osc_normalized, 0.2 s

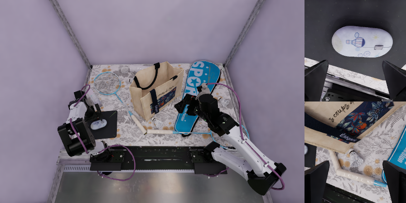R 223 -142 251, 77 43 -48, 15 -84 -52, 83. L 204 408 71, 15 13 -98, 45 -89 -5, 83. Camera -174 3 976, 51 3 -86, 1 -100 -3

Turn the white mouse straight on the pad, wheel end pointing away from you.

[0.000, 0.000, 0.000, 0.000, 0.000, 0.000, -1.00, -0.002, 0.005, -0.017, -0.018, 0.099, -0.566, -0.99]
